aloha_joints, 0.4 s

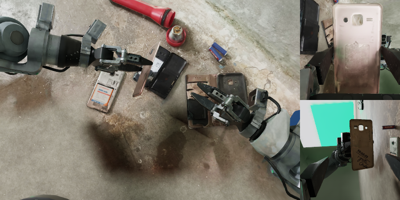R joints -31 60 -69 39 117 -22 -76, 381 -57 159, 25 97 0, 0 0 -100, 84. L joints 38 -46 44 -64 -105 26 39, 399 74 140, 27 -90 -35, 1 -36 93, 68. Camera 216 -16 706, 19 8 -98, 35 -94 -1
[0.659, -0.794, 0.763, -1.119, -1.832, 0.451, 0.681, 0.67, -0.542, 1.044, -1.197, 0.679, 2.049, -0.384, -1.323, 0.83]

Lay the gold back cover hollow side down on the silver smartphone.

[0.662, -0.679, 0.755, -1.408, -1.857, 0.376, 0.247, 0.56, -0.559, 1.036, -1.161, 0.663, 2.024, -0.398, -1.334, 0.83]
